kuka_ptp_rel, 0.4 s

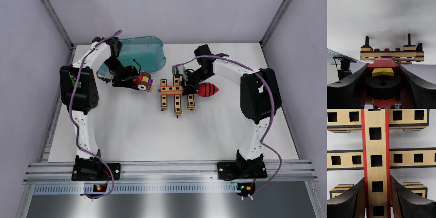R joints 20 113 83 -41 -40 -64, 364 -78 77, -1 69 -72, 100 1 0, 31. L joints -9 124 106 -76 25 -86, 380 138 110, -14 -41 -90, 97 -22 -5, 44. Camera -165 17 872, 48 0 -88, -1 -100 -1

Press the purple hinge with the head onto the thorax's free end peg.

R: GRIP(17.3)
L: PTP_REL {A1 0.02, A2 0.05, A3 -0.02, A4 0.09, A5 0.03, A6 -0.17}
L: GRIP(29.6)
